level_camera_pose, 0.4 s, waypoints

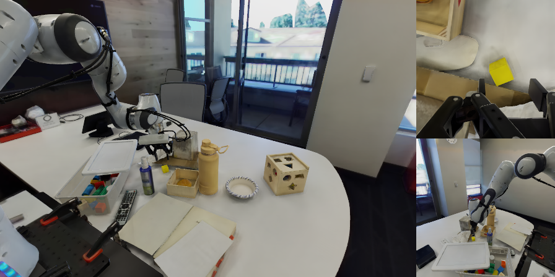R -241 551 904, 8 99 6, -100 8 -1, 56. Camera 643, 0 44 90, 100 1 0
R440638476508599506400508499056

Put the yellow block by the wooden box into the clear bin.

R440652479508599508400508499056
